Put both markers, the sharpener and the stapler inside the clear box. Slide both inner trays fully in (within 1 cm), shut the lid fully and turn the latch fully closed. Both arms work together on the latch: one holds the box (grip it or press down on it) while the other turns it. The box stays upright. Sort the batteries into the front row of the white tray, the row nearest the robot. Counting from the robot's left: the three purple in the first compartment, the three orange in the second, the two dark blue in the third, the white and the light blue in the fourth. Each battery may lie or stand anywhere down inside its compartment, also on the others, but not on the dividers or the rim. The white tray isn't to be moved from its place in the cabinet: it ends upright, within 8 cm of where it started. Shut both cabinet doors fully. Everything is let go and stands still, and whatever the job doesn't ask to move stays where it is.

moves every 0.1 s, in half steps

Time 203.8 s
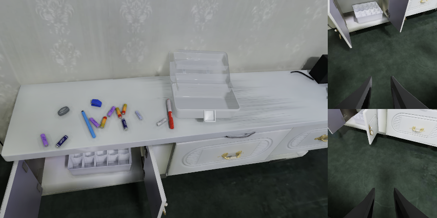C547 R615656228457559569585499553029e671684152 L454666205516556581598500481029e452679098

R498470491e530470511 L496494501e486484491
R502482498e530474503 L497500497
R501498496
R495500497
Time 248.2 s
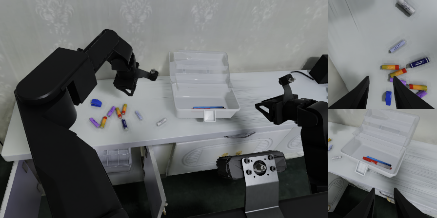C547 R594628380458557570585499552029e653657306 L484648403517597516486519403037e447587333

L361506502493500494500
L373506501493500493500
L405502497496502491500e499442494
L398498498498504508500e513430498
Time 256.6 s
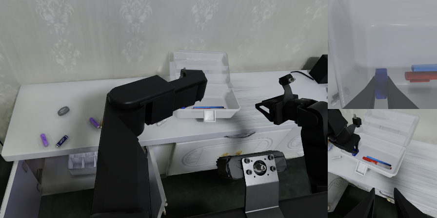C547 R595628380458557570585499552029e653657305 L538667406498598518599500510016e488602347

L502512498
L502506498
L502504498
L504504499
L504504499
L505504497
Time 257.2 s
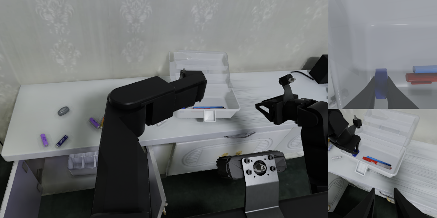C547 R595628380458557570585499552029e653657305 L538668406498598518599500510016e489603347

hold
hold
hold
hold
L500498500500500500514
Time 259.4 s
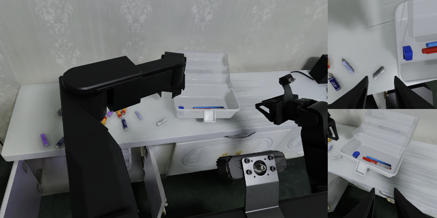C547 R595628380458557570586499552029e653657305 L517649400502598517600499494040e463587341

L351494482502522502500
L351494482502522502500
L357492483502524502500
L356490485502522500500
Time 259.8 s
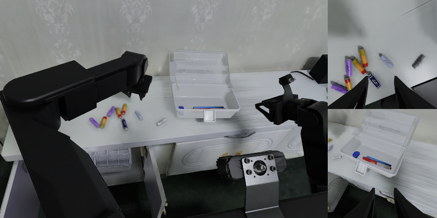C547 R595628380458557570585499552029e653657306 L489650397505599516597499474040e441587329

L350490486502520500500
L345490489502518502500
L338492492502514502500
L338490493504514503500
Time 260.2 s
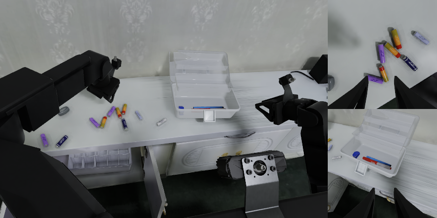C547 R595628380458557570585499552029e653657306 L463651393509599515589499455040e428586317

L338490493504514503500
L340490492502512500500
L356490495502508500500
L370492496504504503500
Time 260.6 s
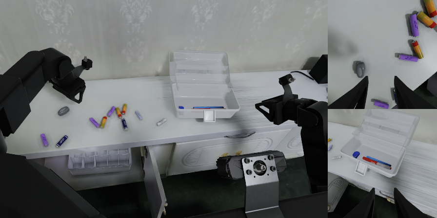C547 R594628380458557570585499552029e653657306 L438652391511598514581499442040e423586310

L400502498502502502500
L419512498502500502500
L449528502
L475544501
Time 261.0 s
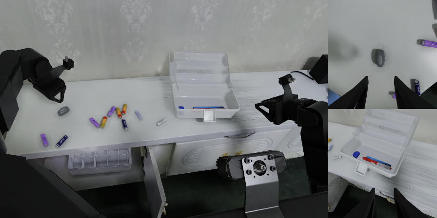C547 R594628380458557570585499552029e653657306 L425654391510598516581501441040e423587310

L498534500
L502512500
L498496502
L496496501
L496496501
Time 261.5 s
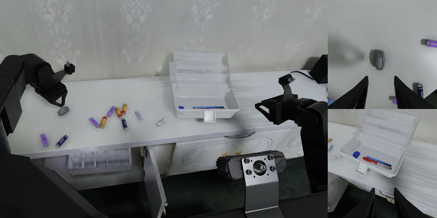C547 R594628380458557570585499552029e653657306 L425658391510598515581501441040e424589312

L496496501
L498496502
L500496500
L502496500
L502496500
hold
L503522505498506500500
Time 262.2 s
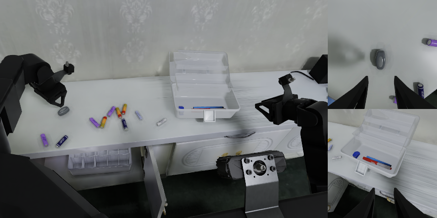C547 R594628380458557570585499552029e653657306 L425658391510598515580501440040e424589312

L506548509498510500500
L502556511498506500500
L498556500
L490532498
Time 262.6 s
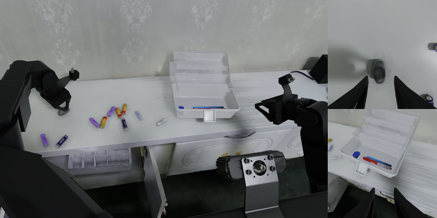C547 R594628380458557570585499552029e653657306 L426666393512598515577500436040e428593317

L492516498
L496518499
L500528500
L500534498
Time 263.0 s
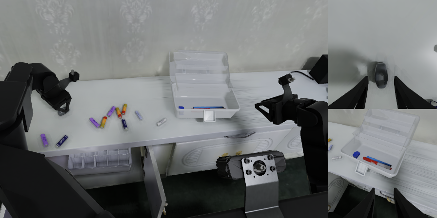C547 R594628380458557570585499552029e653657306 L426669394512598515577501437040e429594318

L501532496
L496520497
L495512495
L495506497
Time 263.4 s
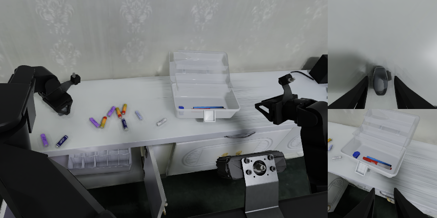C547 R594628380458557570585499552029e653657306 L427672394512598515577500437040e430596319

L497506495
L497506495
L497506495
L497506495
L496502497
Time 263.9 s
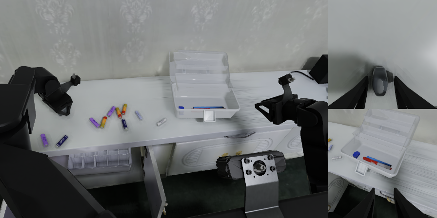C547 R594628380458557570585499552029e653657306 L426673393511598514577500437040e430596319

hold
hold
hold
L498498500500500500460
L498498500500500500460
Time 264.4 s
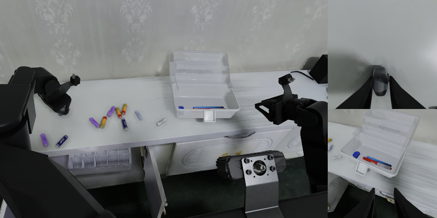C547 R594628380458557570585499552029e653657306 L426673393511598514578500437022e430596319

L500498500500500500475
L500498500500502500482
L500498500500502500482
L500498502500500500482
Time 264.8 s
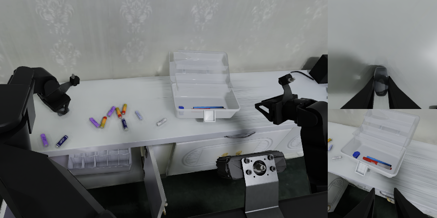C547 R594628380458557570585499552029e653657306 L426673393511598514577500437019e430596319

L502472500
L502444500
L518422504502500498490
L525404509506498499490
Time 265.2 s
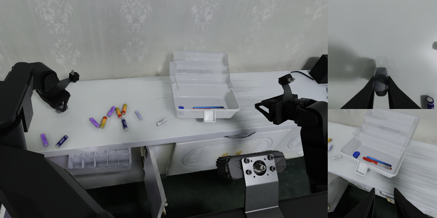C547 R594628380458557570585499552029e653657306 L426666392509599511579499439019e428593317

L558424506509498496490
L587450506507496493490
L623466499504496493490
L640462504506494493490
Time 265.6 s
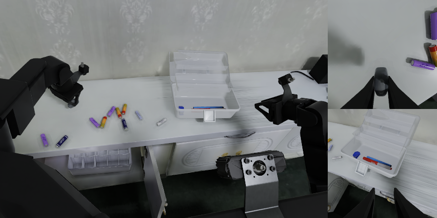C547 R594628380458557570585499552029e653657306 L440660393509598515586499449019e425590313

L657456502508494491490e500502500
L661454503508492491490e510504512
L672462499508494489490
L677480492504496493490
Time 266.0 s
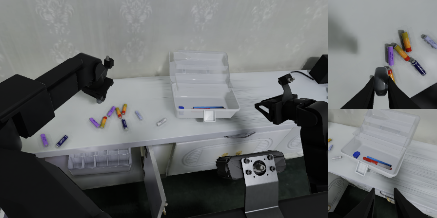C547 R594628380458557570585499552029e653657306 L466653395510597521593499463019e428590316

L675476491504494493490
L669472494504492491490
L667470494504492491490
L662470495504490493490
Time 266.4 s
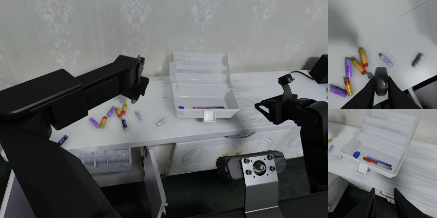C547 R594628380458557570585499552029e653657306 L495649396510596524597496476019e440591327

L664474497504492493490
L663474503506492493490
L652480513504492493490
L645488522502494492490
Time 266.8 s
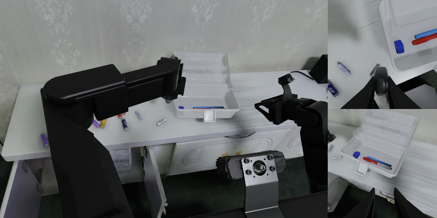C547 R594628380458557570585499552029e653657306 L526646397512595528598493483019e460592340

L614498532501490494490
L592508531501490496490
L563534531501492496490
L547554530500494498490e557550512
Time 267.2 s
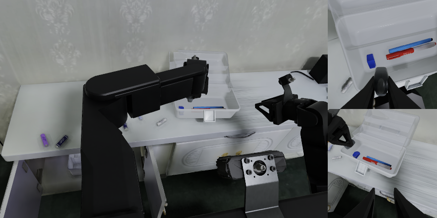C547 R594628380458557570585499552029e653657306 L543650403512594530599491487019e477595345

L521574525496494499490
L514580519495496497490
L504560519
L501546516
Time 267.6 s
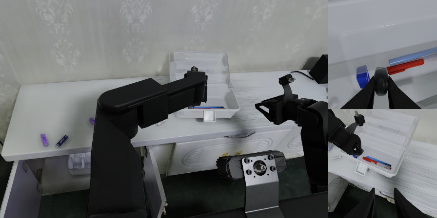C547 R594628380458557570585499552029e653657306 L546664406513595529599490489019e483605346

L503530513
L504524509
L503512505
L502504502
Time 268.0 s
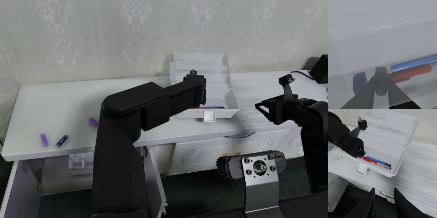C547 R594628380458557570585499552029e653657306 L546668407513595528599490490019e485608346

hold
L504498501
L502498502
L504498501
hold
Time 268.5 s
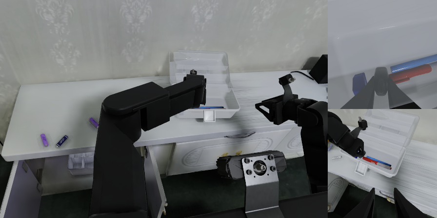C547 R594628380458557570585499552029e653657306 L547668408513595529599490489019e485608346

hold
hold
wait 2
L498498500500500500514
L498498500500500500510
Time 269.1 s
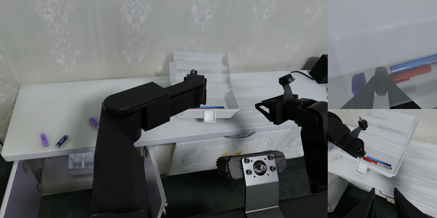C547 R594628380458557570585499552029e653657306 L547668408513595529599490489024e485608346

L498498500500500500509
hold
hold
hold
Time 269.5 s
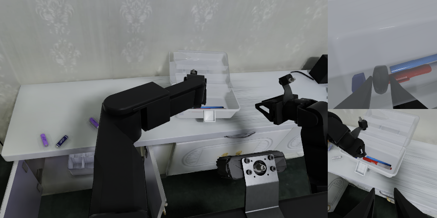C547 R594628380458557570585499552029e653657306 L547668408513595529599490489028e485608346

L497482495
L496468491
R484504519491506496470e521460535 L498448487
R470512539481510492470e514446570 L496430489
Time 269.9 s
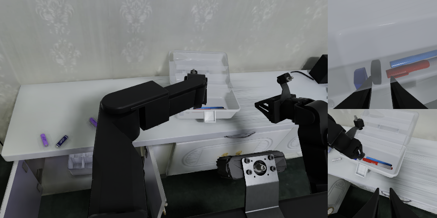C547 R592629382460561569587502549008e653653311 L546664405512596527599491490028e483606346

R451516561475510483484 L490406488506504499472
R442524582466518487500 L487394483507504497472
R425532597458520485500e489338657 L469402481513514495486
R434536603454524476500e467314654 L453418480520524492500
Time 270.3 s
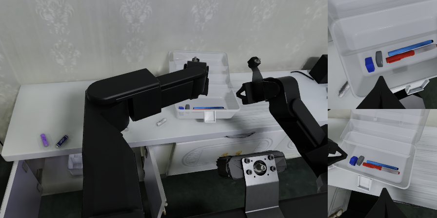C547 R579633396472578555593507537000e650633336 L542649402515594532598490484000e474598344

R440536614452528474500 L428442475526530491500
R435538619454528474500 L419450475530534492500
R434538605459526479500 L417454469533538490500e364520434
R447536591463526482500e377406573 L415456468533538490500e369526420
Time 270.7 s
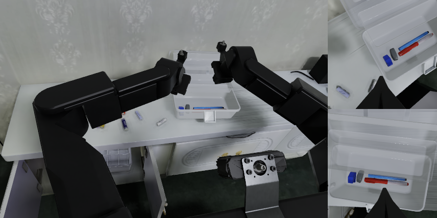C547 R564639415490594532598503521000e631607359 L526639399529584546590492457000e449598334

R469534573470522486500 L414468462527536487500
R482526566478520487500 L413468468529534490500
R493544533481514494500 L423464476526526491500
R503562515483510494500 L432472482522520494500
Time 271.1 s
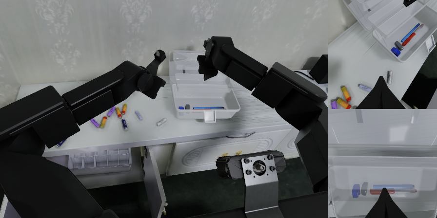C547 R558645425498598518599500512000e615600365 L509634394546572553577497437000e429601318

R511556478487504495500e498496500 L456480485517518495500
R512558453487502495500e513494497 L466484487511512496500
R515540440491496492500 L481490494505504497500
R515528436490498498500 L487492501
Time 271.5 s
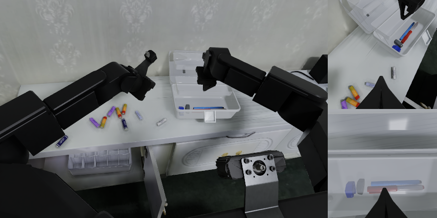C547 R559654417500599511600499509000e617600365 L504632392551567553572500431000e424600312

R512534433490496498500 L498496500
R510542435490496498500e526496493 L500494500
R509534449492498498500e517484495 L500494500
R515518466499496494500 L498494500
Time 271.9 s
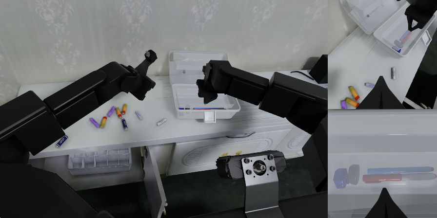C547 R560661406500600505599500510000e620601364 L505632392552567553572500431000e424600312

R509500486
R507500493
R509500498
R509502498
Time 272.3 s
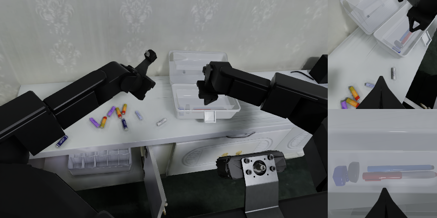C547 R561660405500600506599500511000e621601363 L504632392552567554572500431000e424601312

R509502498
R509502498
R506500499
R504500501
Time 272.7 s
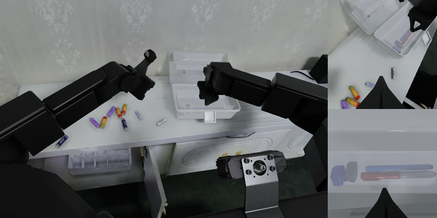C547 R561661405500600506599499511000e622600363 L504632392551567554572500431000e424601312

hold
hold
R500478518506502501500
R499460536512500500500
R495428562520500502500
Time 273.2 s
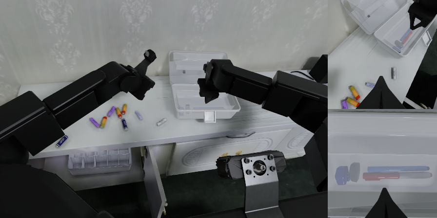C547 R561657408500600509599499512000e621598363 L504632392551567554572500431000e424601312

R494412580526502503500e482430507
R491402592528504504500e474424505
R488394596531502500500
R481418602528502504500
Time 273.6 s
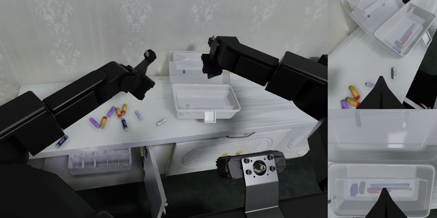C547 R561639426498596529599498512000e618586364 L504632392551567554572500431000e424601312

R482440607526502503500
R485466603522504504500
R487480593517504506500
R489502571509506504500
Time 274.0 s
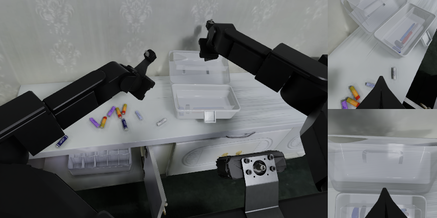C547 R558633444496591542599498513000e610585366 L504632392551567554572500431000e424601312

R493522554504506503500
R493544523496504501500
R496558501488504500500
R495546473485500501500
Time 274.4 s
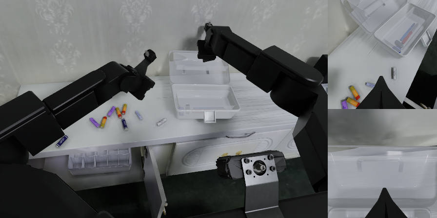C547 R559640448498592540599498510000e605588367 L504632392551567554572500431000e424601312

R494530452484500499500
R491520433482496500500
R497520428482496500500
R499524424482496498500
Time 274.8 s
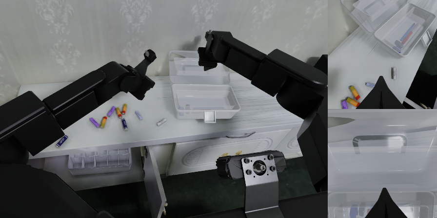C547 R560643437498596529600499509000e610589366 L504632392551567554572500431000e424601312

R498528422480496498500
R498530422480494498500
R498530422480494498500
R498530420478496497500e520488494
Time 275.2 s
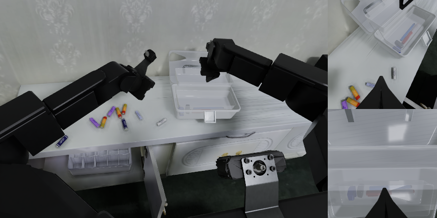C547 R561648422499599515600500509000e616589365 L504632392551567554572500431000e424601312

R500530420478496497500e515482495
R505518438487494495500
R502506449492496498500
R500506461
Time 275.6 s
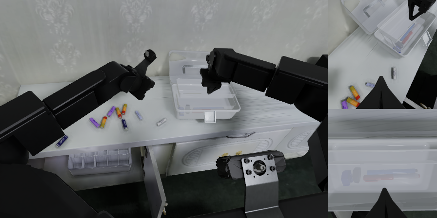C547 R562651411501600507599499510000e619587364 L504632392551567554572500431000e424601312

R497506467e505480497
R496504479e500480498
R500496492
R503474517510498500534
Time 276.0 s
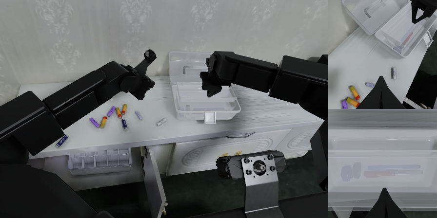C547 R562652408500600506599499511004e621585363 L504632392551567554572500431000e424601312

R509450537520500502534
R531428568532500505526
R549420588540500506506
R575432601542504507500
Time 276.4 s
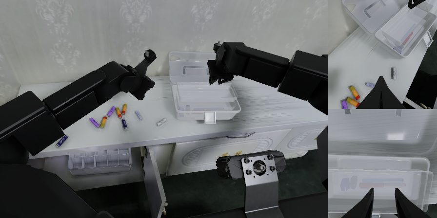C547 R569641421498596528599498514033e626581361 L504632392551567554572500431000e424601312

R587438610541504509500
R589448604537506508500
R584452595533508507500
R563476582525506505500
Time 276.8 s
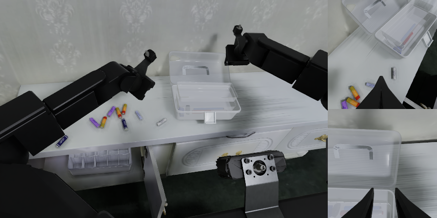C547 R584632440495585552599498514033e634581358 L504632392552567554572500431000e424601312

R551496578522506504500
R533526560512506502500
R517538546504506503500
R497522526
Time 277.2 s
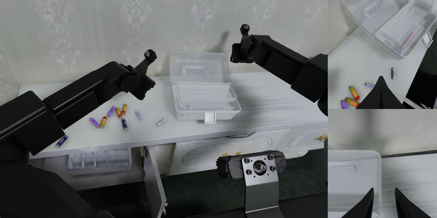C547 R592636450496581558599498510033e634585358 L504632392552567554572500431000e424601312

R485504511
R487494505
R485494505
R483494505
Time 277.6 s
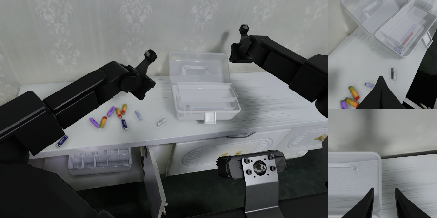C547 R591636451495581558599499510033e633585359 L504632392552567554572500431000e424601312

R487496503
R496500501
hold
hold
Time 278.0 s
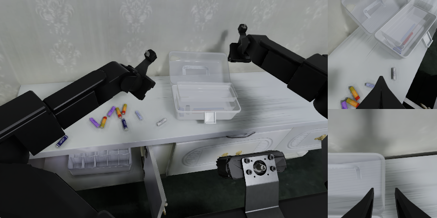C547 R590636451495581559599499511033e632586359 L504632392552567554572500431000e424601312

hold
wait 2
L512502502509504508500
L521504506517506516500
L540508504522510523500
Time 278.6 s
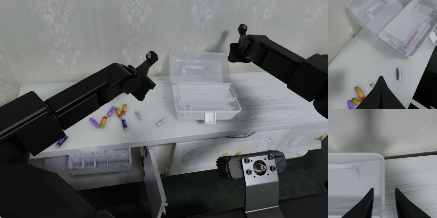C547 R590636451495581559599499510033e632586359 L504633394546566559571512431000e425601313

L556506505529514528500
L571504504534516532500
L570500508537516536500
L572498507535518536500
